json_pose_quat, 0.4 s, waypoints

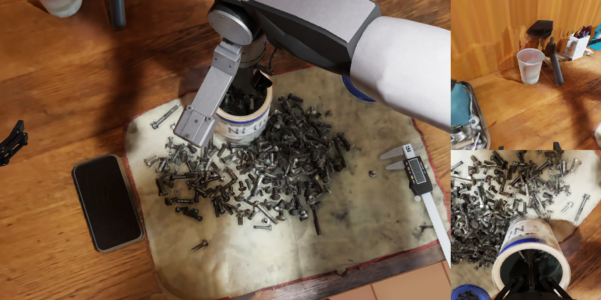R 487 -30 105, 0 -1 -100, 63 78 -1, 5. L 466 331 127, 79 -21 -58, -25 -97 1, 70. Camera 115 37 1056, 29 -3 -96, -12 -99 0
{"right": {"position": [0.487, -0.030, 0.105], "rotation": [0.001, 0.334, 0.943, -0.006], "gripper": 0.005}, "left": {"position": [0.466, 0.331, 0.127], "rotation": [0.062, 0.882, -0.109, 0.455], "gripper": 0.070}}

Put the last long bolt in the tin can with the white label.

{"right": {"position": [0.486, -0.029, 0.091], "rotation": [0.000, 0.334, 0.942, -0.004], "gripper": 0.000}}
